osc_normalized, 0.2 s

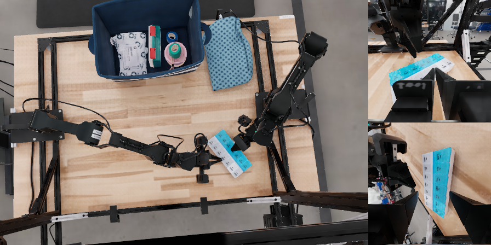R -158 -297 76, -37 59 -71, 38 -60 -70, 66. L -206 -217 74, -5 -93 -35, -100 6 -1, 0. Camera -298 -73 1479, 18 -2 -98, -9 -100 0

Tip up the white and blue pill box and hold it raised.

[0.000, 0.000, 0.000, 0.000, 0.000, 0.000, -0.66, -0.001, -0.002, 0.000, 0.000, 0.000, 0.000, 1.00]
